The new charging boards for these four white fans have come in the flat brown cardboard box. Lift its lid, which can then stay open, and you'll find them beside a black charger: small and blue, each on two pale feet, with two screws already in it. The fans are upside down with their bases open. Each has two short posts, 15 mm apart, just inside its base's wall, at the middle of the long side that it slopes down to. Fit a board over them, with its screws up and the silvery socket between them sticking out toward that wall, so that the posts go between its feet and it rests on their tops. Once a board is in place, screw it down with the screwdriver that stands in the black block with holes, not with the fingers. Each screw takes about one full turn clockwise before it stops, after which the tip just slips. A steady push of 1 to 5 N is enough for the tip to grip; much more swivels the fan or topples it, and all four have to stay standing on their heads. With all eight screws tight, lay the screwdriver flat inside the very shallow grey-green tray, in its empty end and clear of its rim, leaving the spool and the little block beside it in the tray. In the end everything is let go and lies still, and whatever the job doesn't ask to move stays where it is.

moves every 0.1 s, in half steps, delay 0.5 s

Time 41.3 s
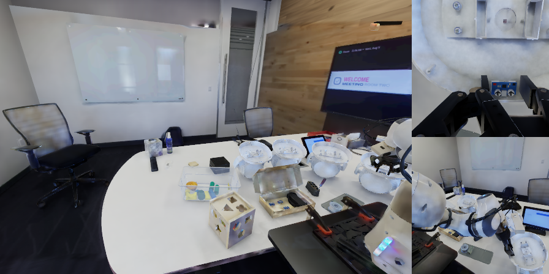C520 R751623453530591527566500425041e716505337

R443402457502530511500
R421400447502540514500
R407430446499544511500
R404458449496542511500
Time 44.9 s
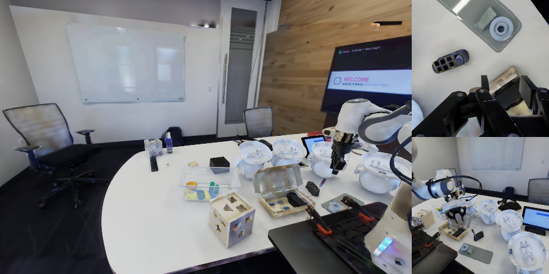C520 R658608428510599510455514412041e690471338

R423490515503532500500
R441490518504524499500
R438494520504524499500
R434502519506528500500
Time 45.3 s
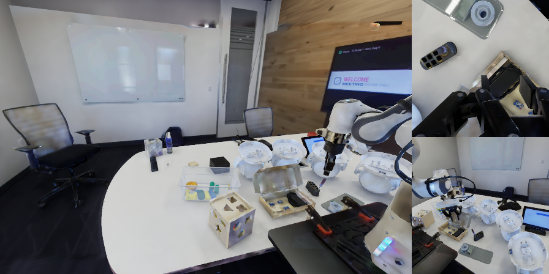C520 R649609426509599508444511418041e688470342

R420508518504532502500
R438506520504524502500
R439516522504524502500
R439526527507528502500
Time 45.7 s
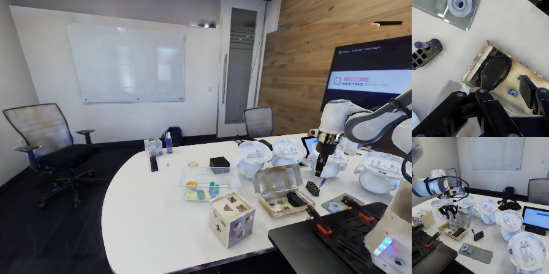C520 R637610423507600505432509427041e685469348

R432538528507532505500
R447526534507522502500e482520570
R452538537508522501500
R455552537508526503500
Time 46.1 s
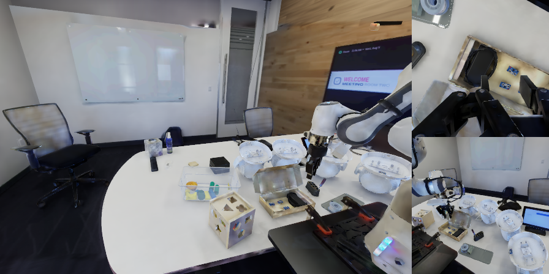C520 R628612420507600503423507436041e682469355

R448570532505530506500
R453554531504522507500
R456564529502522509500
R463576530502526509500
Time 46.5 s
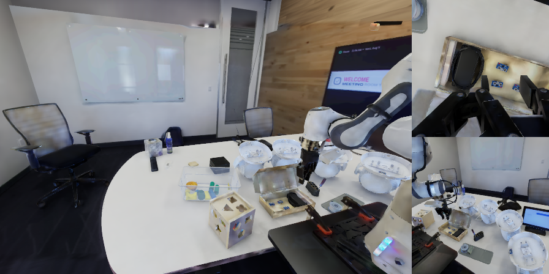C520 R619619418506600501414505450041e678471366

R466588528502528509500
R466576525501522510500
R467572524501516510500
R473566527501510507500
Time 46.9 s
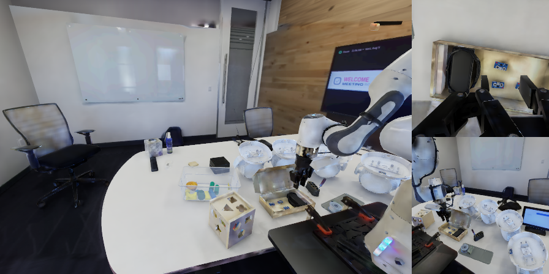C520 R615626419505600500408505461041e677476374

R479562527502508506500
R480556526504506504500
R480550523504504502500
R482544522
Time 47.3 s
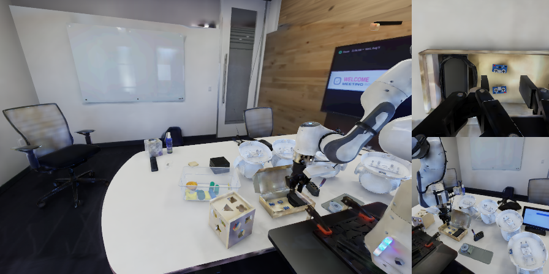C520 R613636419503600499404503473041e679484382

R482540522504502502500
R485538522
R486538520
R488538519503502500500
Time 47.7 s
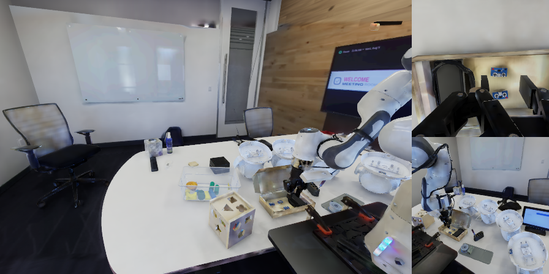C520 R613642419501600498402501479041e681491387

R486532518
R485526519
R488522519
R488518519
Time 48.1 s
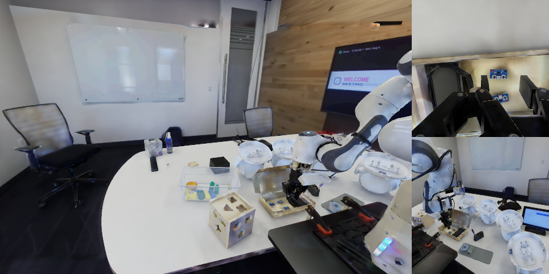C520 R612646420500600498402500480041e682495389

R490518519
R491518516
R491516514
R494514508
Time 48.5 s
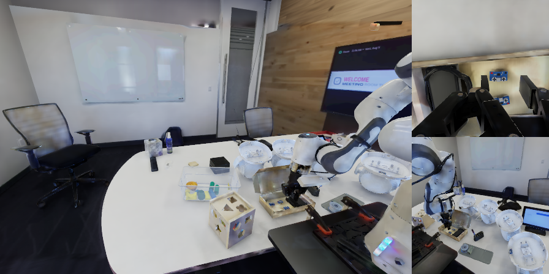C520 R612648420499600498402499482041e682497390

R498508504
R503504503
R504500502
R504498499
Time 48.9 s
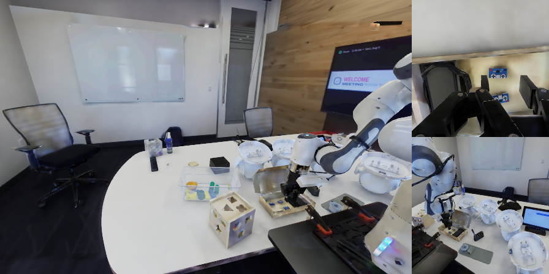C520 R611649421499600499402499482041e682498391

R503496497
R503496497
R503496497
R503496497
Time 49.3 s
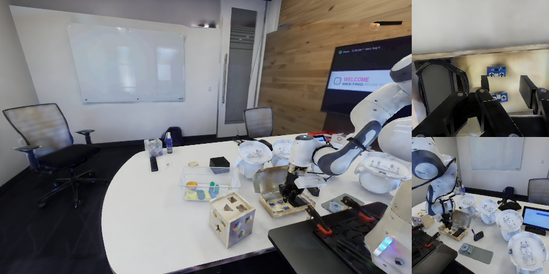C520 R610651422500600500402500481041e682500393

R503496497
R503496497
R503496497
R503518497
R503536497
R500544497
R494552500
R487552503
R487548506
R485544508
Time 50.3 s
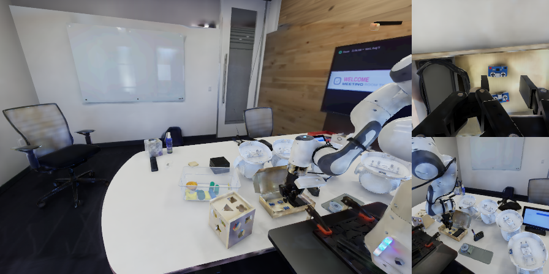C520 R611652422501600500402501481041e682501393

R487536506
R488534508
R490532506
R490534506
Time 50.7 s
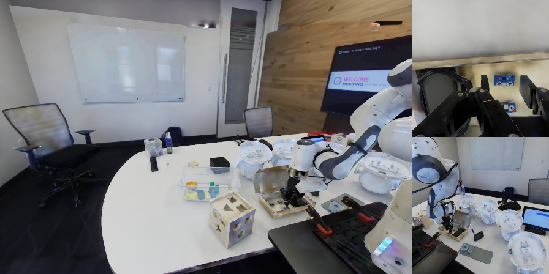C520 R612656421501600500402501481041e683504394

R490532504
R490528504
R490522504
R490516504
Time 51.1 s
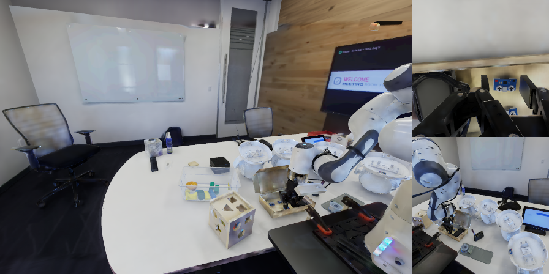C520 R612660421500600500402500481041e683508396

R490514504
R490514504
R491512502
R494510502
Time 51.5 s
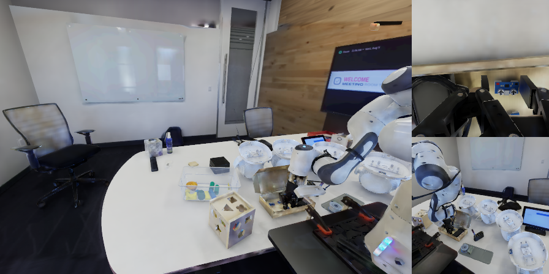C520 R612662421500600500402500481041e683511397

R496506501
hold
hold
hold
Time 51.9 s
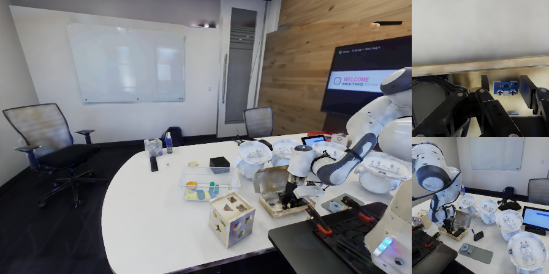C520 R611663422500600500402500481041e683512397

R503498500500498500460
R503498500500498500460
R503500500500498500462
R507500499500500500472
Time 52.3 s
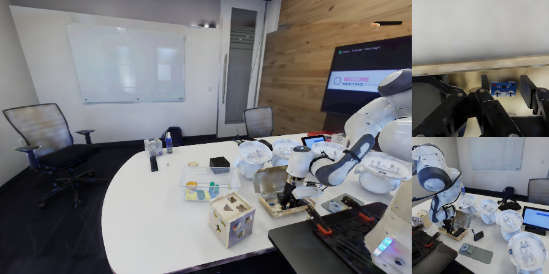C520 R610664422500600500402500481041e682513398

R507500499500500500472
R507500499500500500472
R507500499
R507500499
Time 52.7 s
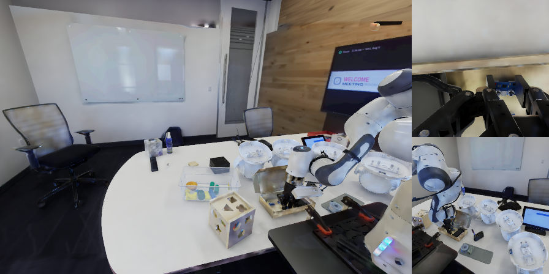C520 R610664422500600500402500481029e682512398

R507500499
R507500499
R507500499
R507500499
R507500499
R507500499
R507500499
R506500498
R506500498
R506500498
R506500498
R506500498
R506500498
R506500498
R506500498
R506478498
R506454498
R506418498500494500490
R499384496500488500490
R498364494503472497490
R499358490506458495490
R504360486506448492490
R505364482506444492490
R511368485506442492490e464366411
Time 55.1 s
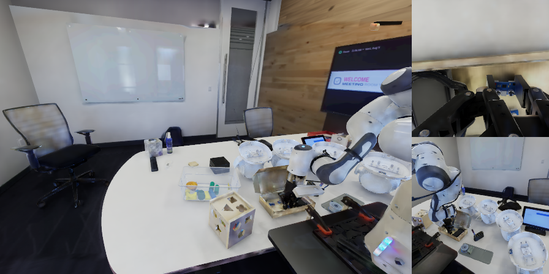C520 R611661423499600500402499481029e683510396

R516372488507442493490e462370403
R526376493508442491490
R534382499508442491490
R545392506506440489490
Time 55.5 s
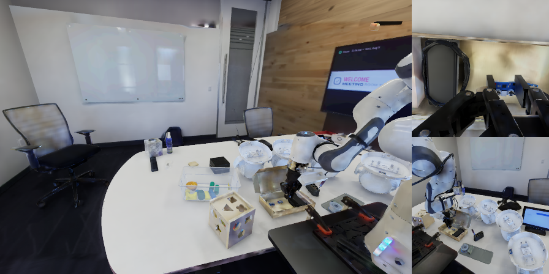C520 R610644424500600503407501463029e683496389

R553402512506440489490
R563418517506442489490
R567430524506442489490
R544452514505458493490
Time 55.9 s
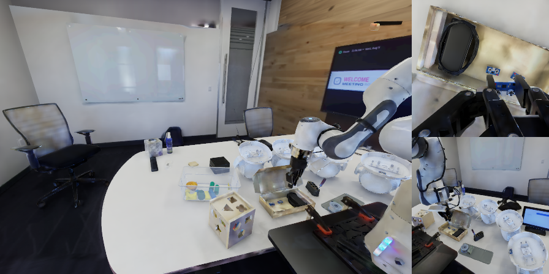C520 R612627426502600507421506439029e680481378

R544464520503458495490
R547468525502454493490
R534474520503462495490
R543476531503460495490
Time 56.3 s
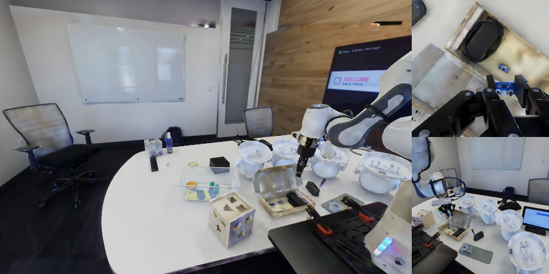C520 R621614430505599511441512420029e679471364

R550478541505456493490
R537480539505462493490
R545484545505460493490
R551488548505454493490
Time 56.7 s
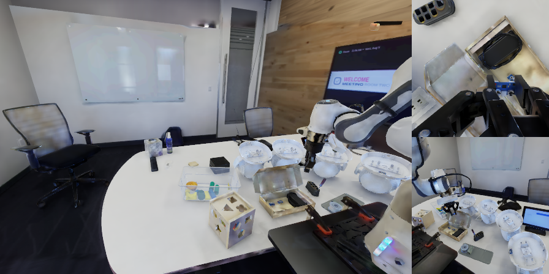C520 R631610433507599514460516410029e681469356

R539490541503462495490
R545492545503460495490
R549492550505456493490
R537492542503464495490
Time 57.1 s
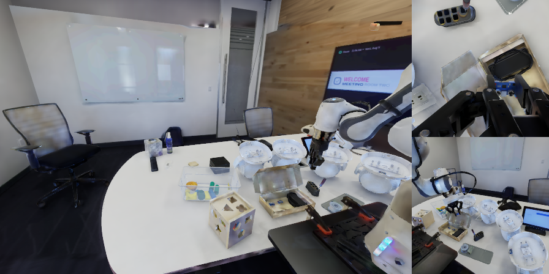C520 R639608437509598516477518404029e683469353

R544492547503460495490
R549492550502456493490
R538492543503464495490
R544492547503460495490
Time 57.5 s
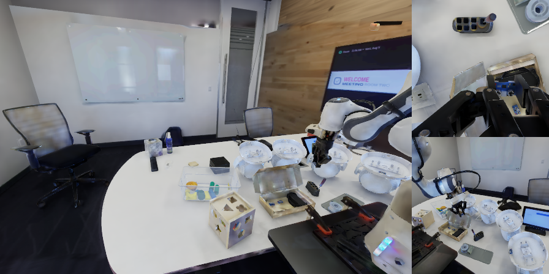C520 R648607443511598519497520402029e685470352

R549492550503456492490
R537492542503464495490
R544492549503460492490
R549492553503456492490
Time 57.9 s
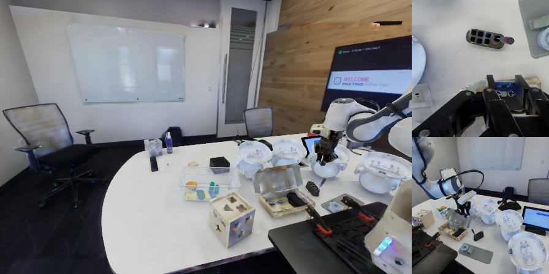C520 R658607448512597522516520403029e689473352

R535490546503464495490
R542492551503460492490
R546492555502456490490
R534492547503464492490
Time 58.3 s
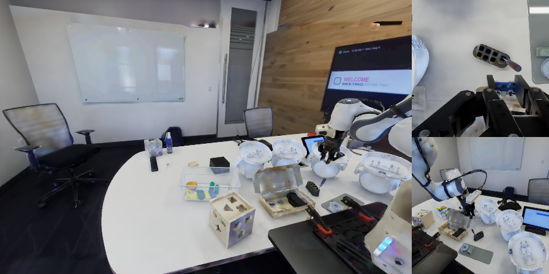C520 R667607453513596525534519408029e692475351

R539492553503462492490
R545494559504456489490e534540505
R532494552503462492490e529534506
R538494558503460492490
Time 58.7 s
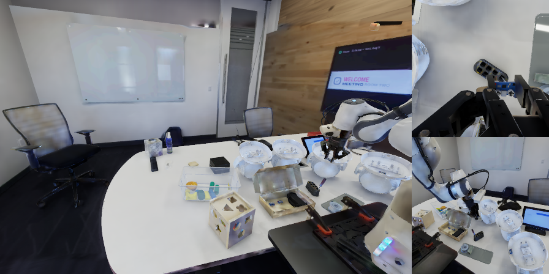C520 R677607459515595528553516417029e696479351

R543496561502456490490
R531494553503464492490
R533502559502464490490
R530508559502462490490
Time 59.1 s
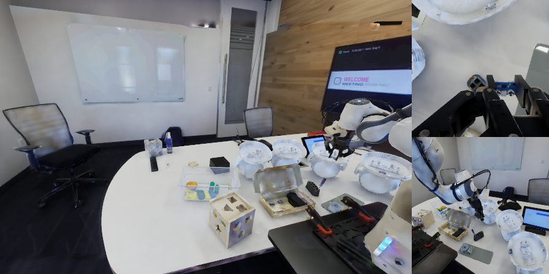C520 R687607464516594531568512428029e699482351

R526510560502464490490
R518516556502470493490
R505520551504476496490
R497522545504480499490
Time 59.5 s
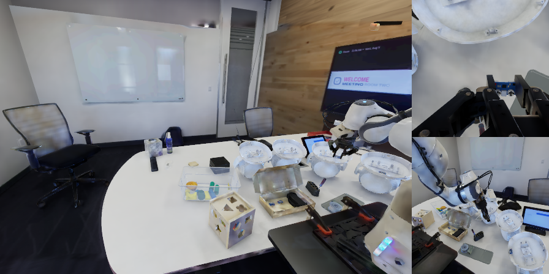C520 R694607468516593533579507439029e702486351

R492518542504484499490
R490512541504486502490
R489508539504488502490
R489506536504488502490
